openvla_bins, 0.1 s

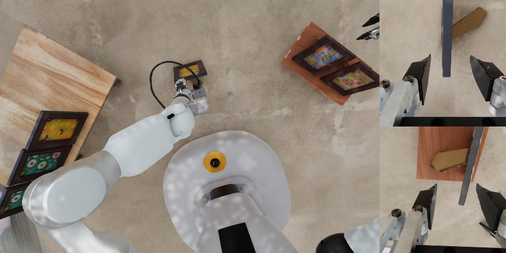R 564 -309 741, -11 -3 99, -42 91 -2, 45. L -19 -169 913, 4 -53 85, 26 82 50, 44. Camera 1162, -1 21 -98

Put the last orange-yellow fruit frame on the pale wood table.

128 128 128 128 128 128 121 130 128 129 128 128 128 122
